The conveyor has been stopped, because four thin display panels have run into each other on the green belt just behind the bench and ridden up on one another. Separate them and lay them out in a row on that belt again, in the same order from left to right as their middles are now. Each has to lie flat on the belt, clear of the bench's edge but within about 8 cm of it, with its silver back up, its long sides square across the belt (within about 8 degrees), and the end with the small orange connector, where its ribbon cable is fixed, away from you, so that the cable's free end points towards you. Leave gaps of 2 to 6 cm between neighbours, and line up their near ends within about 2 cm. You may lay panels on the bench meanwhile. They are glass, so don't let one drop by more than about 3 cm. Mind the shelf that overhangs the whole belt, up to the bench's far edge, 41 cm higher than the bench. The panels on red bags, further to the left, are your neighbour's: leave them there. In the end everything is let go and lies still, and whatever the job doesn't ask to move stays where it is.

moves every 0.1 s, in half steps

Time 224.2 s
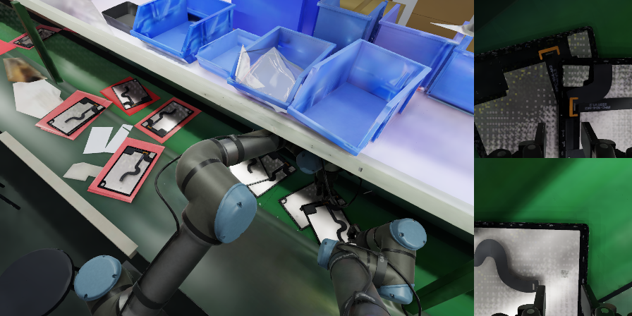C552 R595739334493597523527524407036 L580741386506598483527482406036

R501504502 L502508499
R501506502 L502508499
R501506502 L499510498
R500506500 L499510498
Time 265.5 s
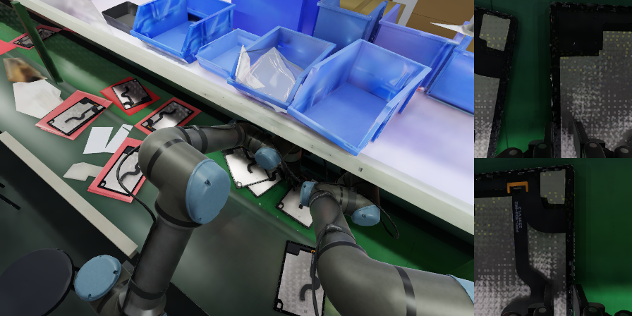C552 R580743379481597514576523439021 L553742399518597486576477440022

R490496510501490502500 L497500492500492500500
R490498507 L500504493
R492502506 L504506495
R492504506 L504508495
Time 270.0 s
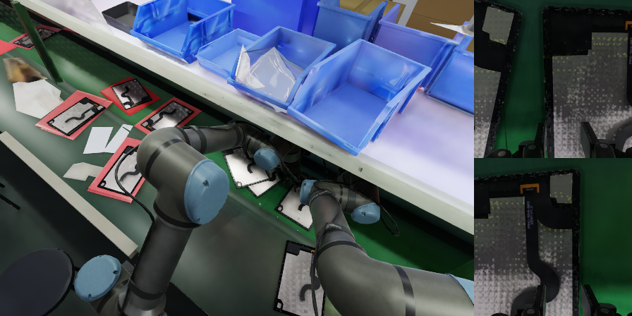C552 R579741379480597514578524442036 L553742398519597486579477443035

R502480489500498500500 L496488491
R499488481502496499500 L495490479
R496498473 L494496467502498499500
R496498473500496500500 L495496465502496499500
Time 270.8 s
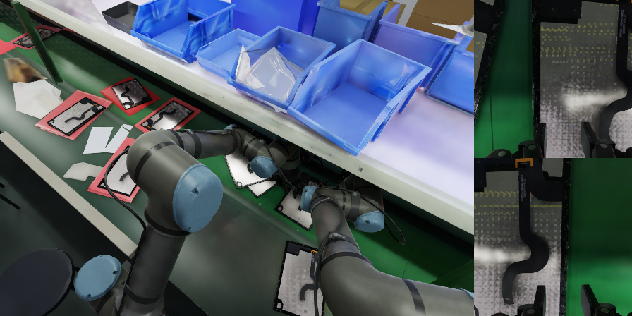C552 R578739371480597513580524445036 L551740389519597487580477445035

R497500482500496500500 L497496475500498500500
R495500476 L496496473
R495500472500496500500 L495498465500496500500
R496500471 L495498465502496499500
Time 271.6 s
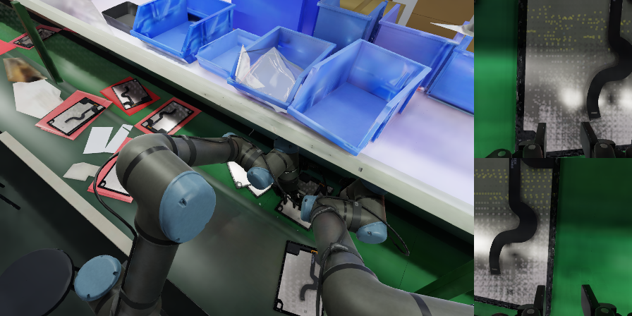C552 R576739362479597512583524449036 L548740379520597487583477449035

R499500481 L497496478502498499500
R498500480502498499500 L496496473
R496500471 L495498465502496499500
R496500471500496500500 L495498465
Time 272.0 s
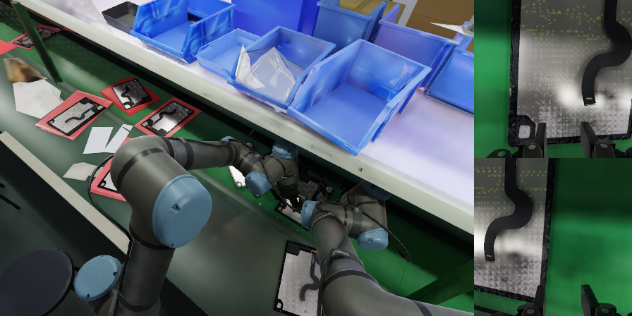C552 R576739358479597512583524450036 L548740375520597488583477450035

R498500472500496500500 L495498465500496500500
R498500472 L493498466
R496500471500496500500 L494498467500496500500
R499500481 L497498478
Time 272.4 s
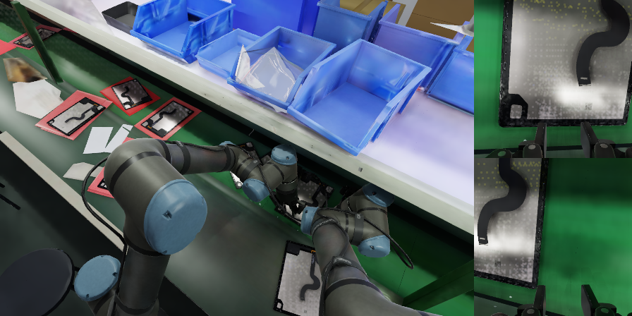C552 R575739353479597511585524452036 L546740368520597488585476452035

R497500482500496500500 L498498477500496500500
R497502478 L496498473
R495500472500496500500 L495498465500496500500
R496500471 L493498466
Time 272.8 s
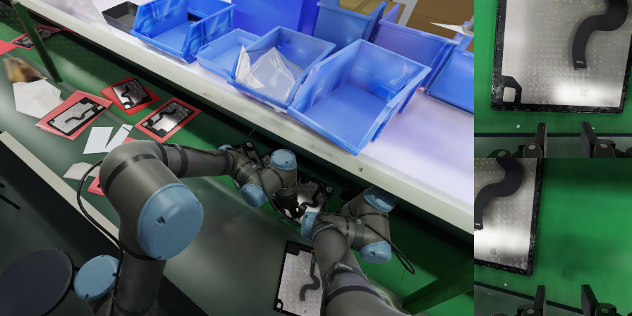C552 R574739348479597511586524454036 L546740363521597488586476454035

R498500472500494500500 L493498466502496499500
R496500471 L493498466
R496500473 L496498466502496499500
R496500481 L498498477
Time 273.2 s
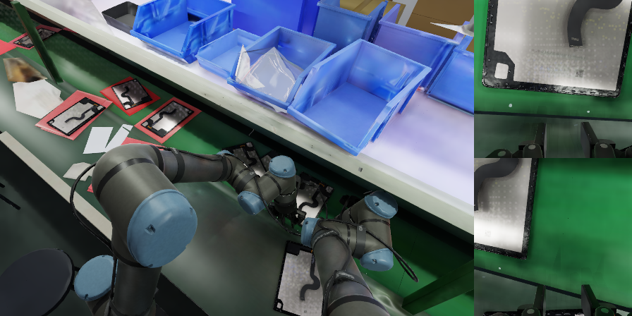C552 R574739344478597510587524456036 L545740358521597489587476456035

R497500482500496500500 L497498478500496500500
R498500480 L494498475
R496500471500494500500 L493498466500496500500
R496502471 L495498465
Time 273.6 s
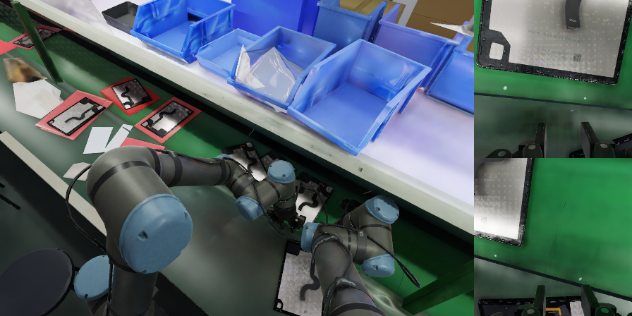C552 R573739340478597510587524458036 L544740354521597489588476458035

R496500471 L495498465500496500500
R496500473500496500500 L493498466
R496500471 L493498466500496500500
R497500482 L497498478
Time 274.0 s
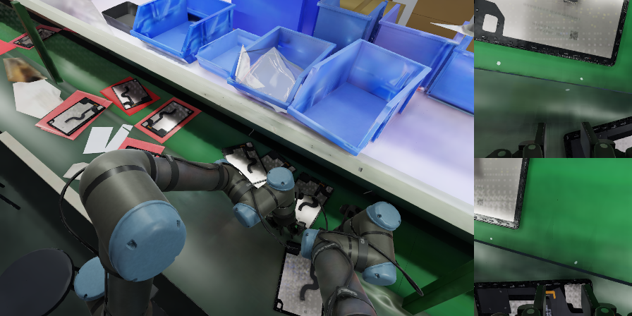C552 R572739334478597509589524460036 L542740347521597490589476460035

R498500480500498500500 L497498478
R496500481 L496498473502498499500
R495500472500496500500 L493498466
R496500473500496500500 L495498465502496499500
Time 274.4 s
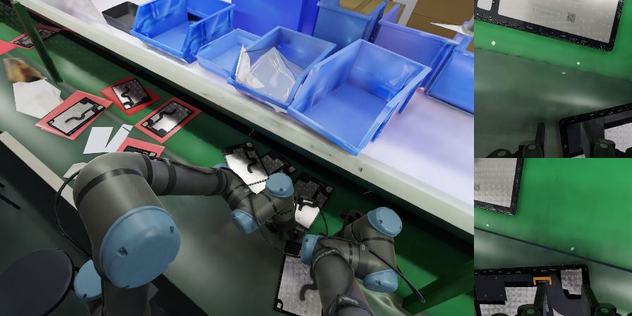C552 R571739330478597509589524462036 L542740343522597491589476462035

R498500472 L494498467500496500500
R496502471500496500500 L495498465
R496500471 L494498467500496500500
R497500482 L495498476
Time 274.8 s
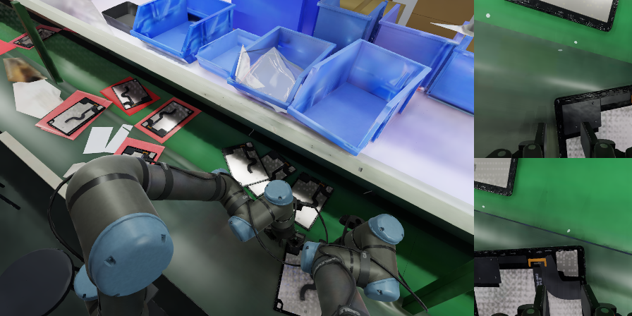C552 R571739325478597509590524463036 L541740337522597491590476464035

R497500482500496500500 L495498476
R498500480 L494498475500498500500
R496500471500494500500 L493498466
R496500471 L494498467501496502500
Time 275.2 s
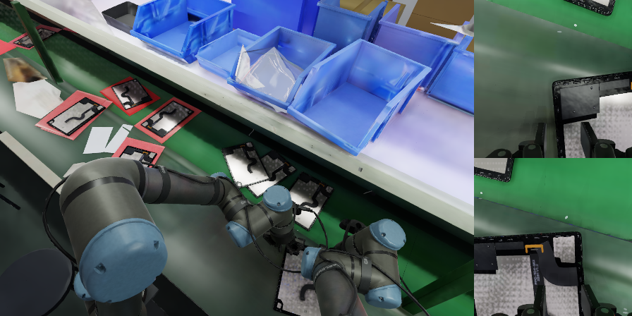C552 R570739322477597508591524465036 L540740333522597491591476466035

R495502472 L495498465503496500500
R495500472500496500500 L493498466
R496500473 L493500466502496499500
R497500482 L497500478
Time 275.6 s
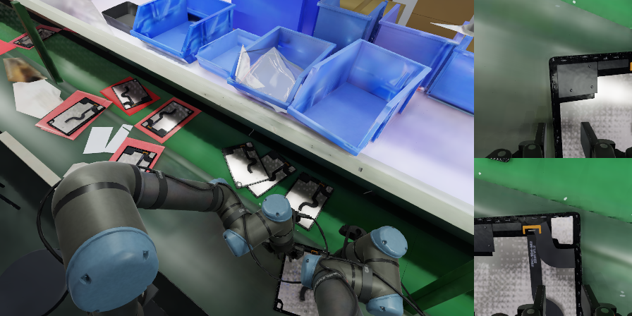C552 R569739317477597508592524468036 L538740327522597493592477468035

R497502482 L497500478
R497500482500498500500 L495498479500498500500
R497500478 L494498475
R499500481500496500500 L495498476
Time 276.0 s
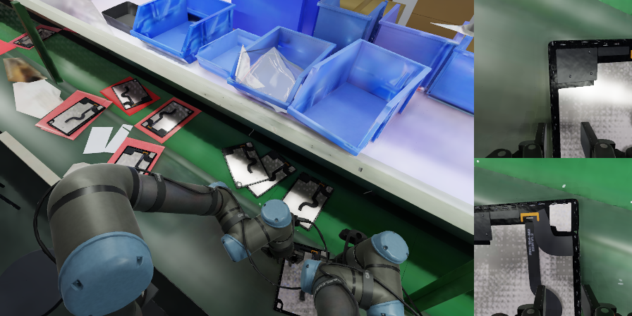C552 R569739313477597507592524469036 L538740323522597493592477470035

R497502482 L497498478500498500500
R498500484 L498498480
R497500485500498500500 L497498482
R499500488 L496498483
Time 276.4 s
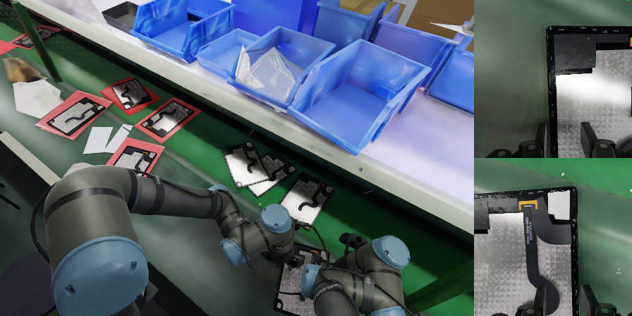C552 R569739310477597507592524470036 L537740320522597493593477471035

R498502490 L497498485500498500500
R498502490500498500500 L498498487
R499500491 L498500487
R499500491 L498500490
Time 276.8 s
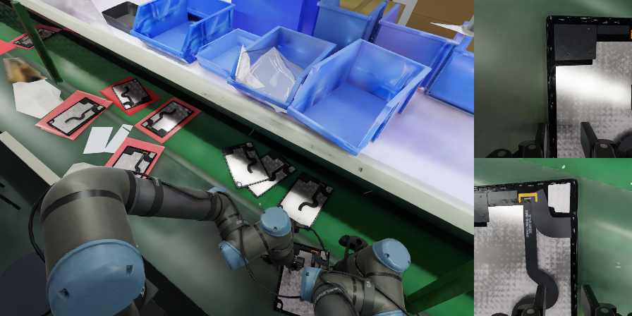C552 R568739308477597507593524471036 L537740317522597493593477472035

R499500491 L498498490
R499500491 L499498491
R499500496 L499498491
R499502496500498500500 L499500491502498499500
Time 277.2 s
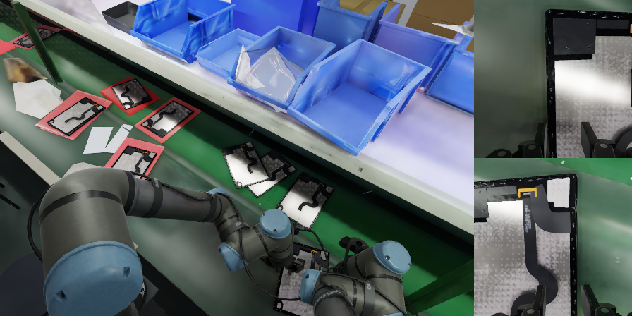C552 R568739307477597507593524471036 L537740316522597493593477472035

R499502496 L497500492
R499502496 L498500494
R500504497
R500506500 L500500497
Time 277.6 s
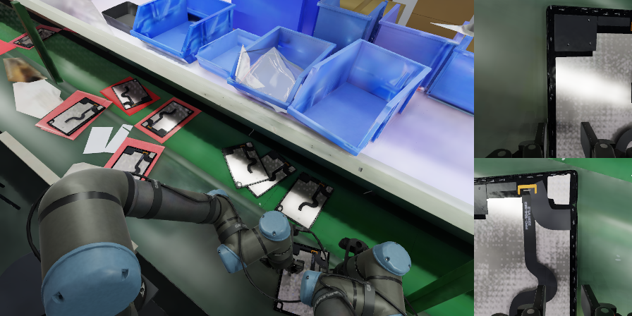C552 R568739306477597507593524472036 L536740316522597494593477472035

R500506500 L499502498
R500508500 L499504498
R500508500 L499504498
R500508500 L500504500
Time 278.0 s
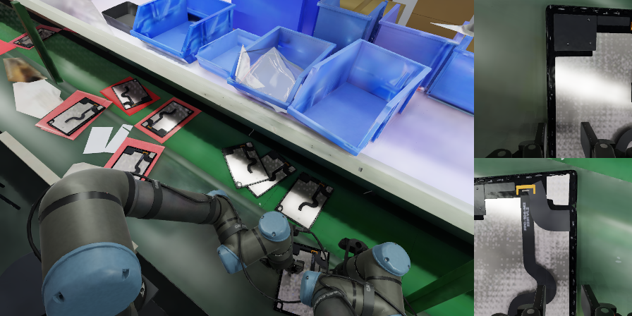C552 R568740306477597507593524472036 L536740315523597494593477472035

R500508500 L500504500
R499508498 L500504500
R500506500
hold
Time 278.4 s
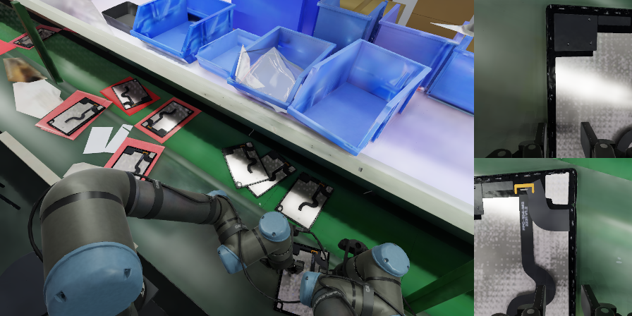C552 R568741306477597507593524472036 L537741315523597494593477472035

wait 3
L497500500
R500502503 L496500501
R499502506 L496500501
R498504504
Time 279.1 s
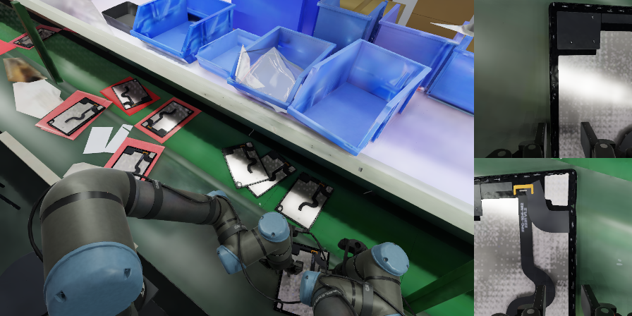C552 R568741307477597507593524472036 L536741315522597494593477472035

R500504503
R500506500 L501498502
R499506498
R499504498 L501502502
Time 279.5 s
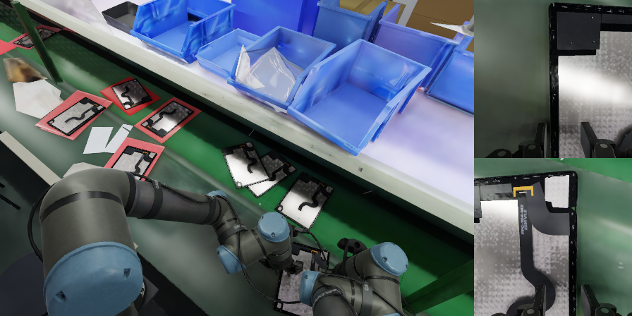C552 R568742307477597507593524472036 L536741315522597494593477472035

R499506498 L501504502
R499506498 L500506500
R499506498 L498506501
R499504498 L498504501
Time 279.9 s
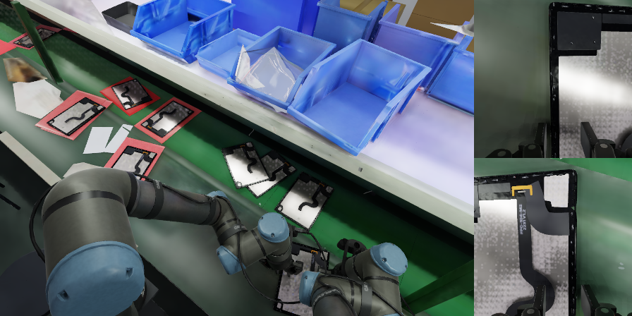C552 R568743307477597507593524472036 L536742315523597494593477472035

R499506498 L500504500
R499504498
R499504498 L500504500
hold
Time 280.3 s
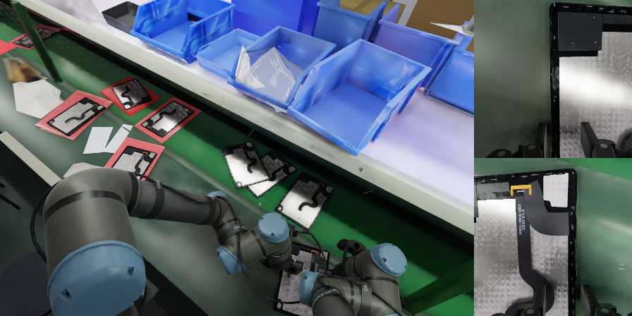C552 R568743307477597507593524472036 L536742316523597494593477472035

hold
hold
hold
hold
R500502500
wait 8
R500500500500498500485 L500500500500500500484
R500500500500498500485 L500500500500500500484
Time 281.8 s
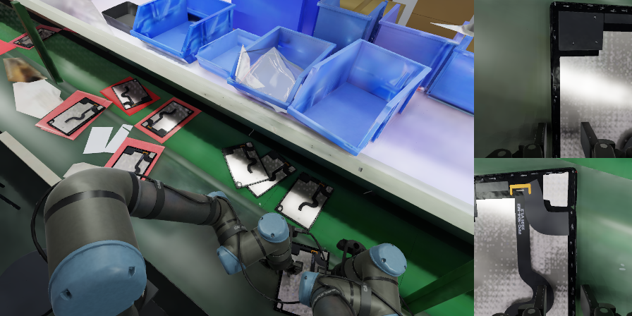C552 R568744307477597507593524472029 L536743316522597494593477472028

R500500500500498500486 L500500500500500500484
hold
L500498500
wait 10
R497500500 L503498500
R496498501 L504496499
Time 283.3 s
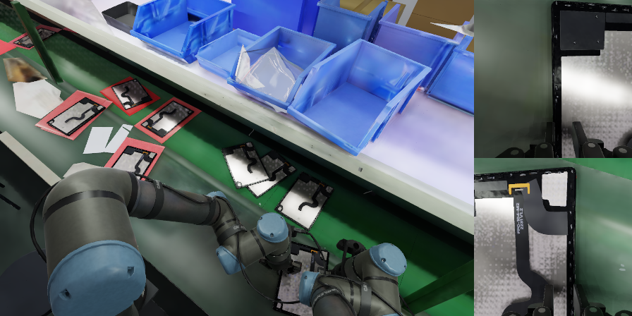C552 R568744307477597507593524473022 L535743316522597494593477472020

R496486501 L504484499
R496476501 L506472498
R497478502 L506476498
R497490502 L506488498
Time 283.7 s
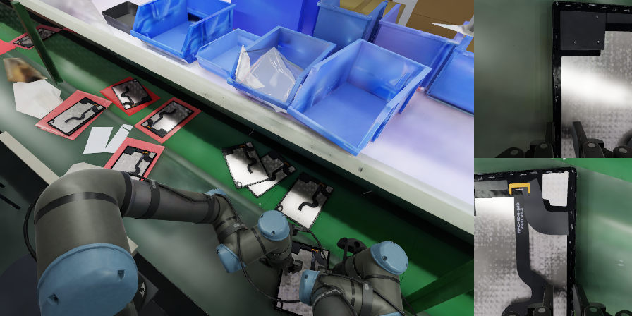C552 R568741307477597506593524473022 L535740316522597494593477472020

L506496498
L506496498
L506496498
L506496498
L506496498
L506496498
R506498508500502500500 L515496507499502498500
R513498515 L523494515499504498500
R519498521500504500500 L531496523
